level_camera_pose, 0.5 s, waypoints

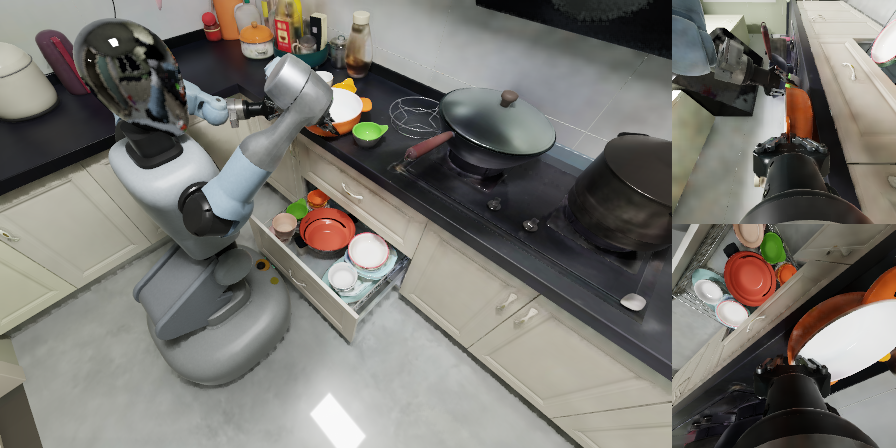R 12 656 940, 57 79 25, -13 -22 97, 26. L -150 623 1043, 99 0 13, 0 100 1, 7. Camera 1334, 1 79 61, 100 -1 0
R503664485557579525487478597026 L462656511599500513500600501007

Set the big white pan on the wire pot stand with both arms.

R503664485557579525487478597000 L462656511599500513500600501000
